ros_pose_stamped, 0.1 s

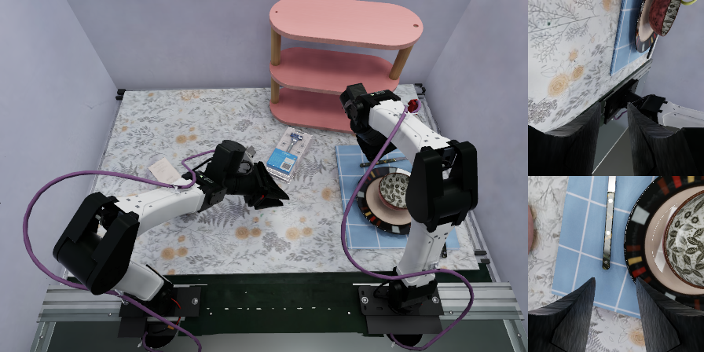R 389 -285 112, 21 -60 -78, -96 -27 -5, 41. L 238 -8 121, 22 -80 -56, 16 -53 83, 26. Camera -128 24 852, 51 1 -86, 0 -100 -2
right_pose: {position: {x: 0.3889, y: -0.2852, z: 0.1120}, orientation: {x: 0.744, y: -0.578, z: 0.281, w: 0.182}}
right_gripper: {position: 0.0411}
left_pose: {position: {x: 0.2384, y: -0.0082, z: 0.1214}, orientation: {x: 0.873, y: 0.126, z: 0.061, w: 0.466}}
left_gripper: {position: 0.0263}

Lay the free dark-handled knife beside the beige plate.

right_pose: {position: {x: 0.3940, y: -0.2864, z: 0.1082}, orientation: {x: 0.724, y: -0.583, z: 0.284, w: 0.235}}
right_gripper: {position: 0.0421}
left_pose: {position: {x: 0.2385, y: -0.0083, z: 0.1214}, orientation: {x: 0.874, y: 0.126, z: 0.061, w: 0.466}}
left_gripper: {position: 0.0261}
